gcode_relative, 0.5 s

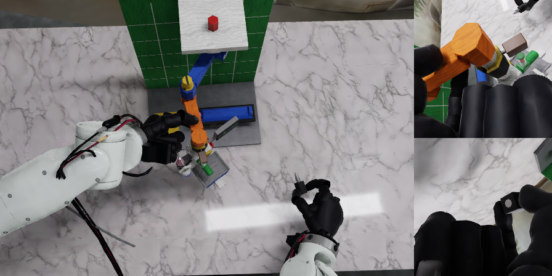R 354 -259 75, 76 56 -34, -46 83 33, 16, tips -12 -143 195, 0 -157 183, -30 -137 94, -13 -136 82, 2 -128 80. L 449 -3 303, 40 -92 2, 5 1 -100, 20, tips -29 153 184, -20 170 179, -29 139 86, -18 136 76, 1 130 70. Camera 165 -24 1124, 29 0 -96, -2 -100 0

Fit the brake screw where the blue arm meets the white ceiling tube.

T1 G91 G1 X10.9 Y24.1 Z23.1 A17.7 B-8.0 C4.1 S0.0
T2 G91 G1 X14.5 Y24.4 Z-0.2 A-0.2 B-0.1 C-7.5 S0.0
